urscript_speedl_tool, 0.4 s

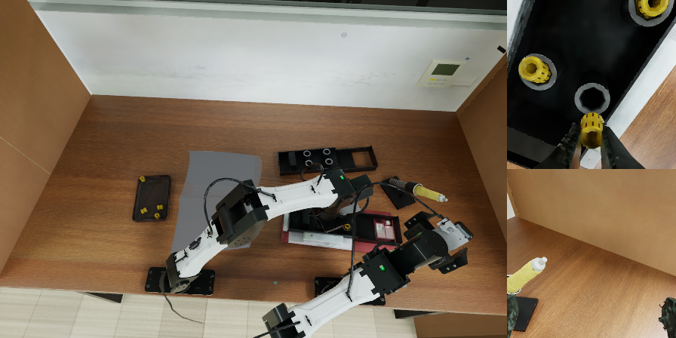R 495 679 233, 87 21 45, 46 0 -89, 93. L 228 825 318, 8 100 3, 36 0 -93, 15. Camera 925, 1 85 52, 100 -2 0

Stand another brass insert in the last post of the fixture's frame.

speedl(in_tool([0.000, 0.000, 0.000, 0.00, 0.00, 0.00]), a=5) # right
rq_move(1) # right
speedl(in_tool([0.013, 0.000, 0.034, 0.00, 0.00, 0.00]), a=5) # left
rq_move(255) # left
